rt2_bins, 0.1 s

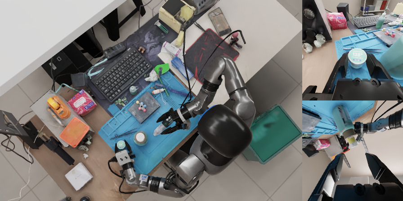R 176 93 158, 26 90 -34, -83 39 39, 53. L 249 263 32, 86 -35 -36, -37 -93 2, 37. Camera 122 203 1201, 15 -15 -98, -68 -73 0

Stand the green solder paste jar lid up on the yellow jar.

0 128 128 128 128 128 128 89 126 125 145 128 128 120 255
